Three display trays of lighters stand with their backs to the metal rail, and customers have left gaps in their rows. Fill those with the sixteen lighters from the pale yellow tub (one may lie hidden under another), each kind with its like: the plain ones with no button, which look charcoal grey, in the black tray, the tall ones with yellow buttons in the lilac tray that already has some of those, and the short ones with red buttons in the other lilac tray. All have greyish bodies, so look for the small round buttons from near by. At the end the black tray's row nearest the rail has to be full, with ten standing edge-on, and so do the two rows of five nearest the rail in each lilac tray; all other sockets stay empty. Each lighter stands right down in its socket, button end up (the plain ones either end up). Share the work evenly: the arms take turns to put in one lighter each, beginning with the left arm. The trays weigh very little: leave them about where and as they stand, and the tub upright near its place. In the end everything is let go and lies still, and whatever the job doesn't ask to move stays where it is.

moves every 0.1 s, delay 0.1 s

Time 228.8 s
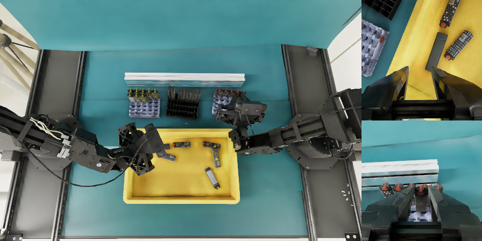C573 R553679332506529595600503493019 L476681288533587535537522410031

R502500501 L508505498492507506500
L507503498493504504500
L506503499492506505500
L506503498490510508500
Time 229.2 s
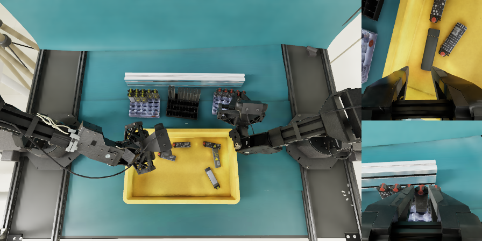C573 R553679333506529595600502493019 L477683287528593525525518405031

L506502499489511509500
L505501499488511509500
L504499500492506505500
L505497501495500501500
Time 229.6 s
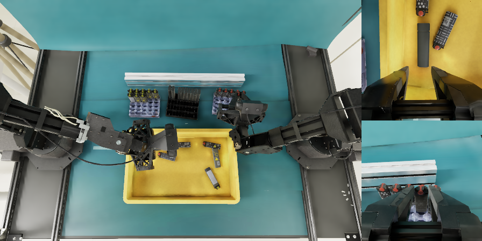C573 R554679333507529595600502492019 L477685287518598511508510401031

L504497500497498499500
L505496501
L505497502
L505497502
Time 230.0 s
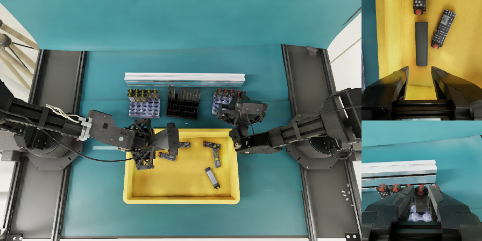C573 R554679333507529595600502492019 L477685287518598509509508401031

L504497501
L502498500
L502498500
hold
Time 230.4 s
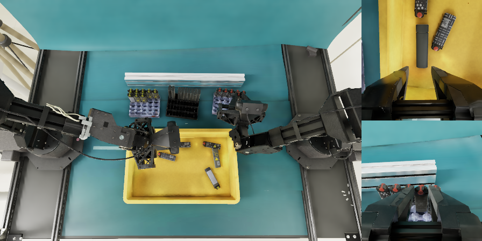C573 R554679333507529595600502492019 L478685287519598509510507401031

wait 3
R500501500 L496507499500501499500
R500503500 L491515498500502498500
R500507500 L490514499
R500511500 L492508499
R500510500 L494513499
